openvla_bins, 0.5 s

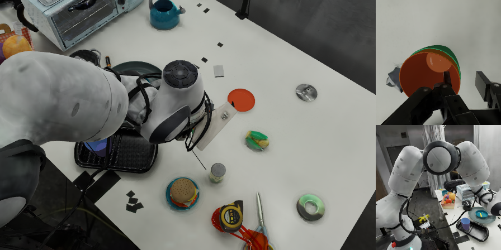R 14 14 942, 9 34 94, -67 71 -20, 38. Camera 929, 1 -47 -88

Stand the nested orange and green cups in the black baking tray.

129 129 131 129 127 128 109
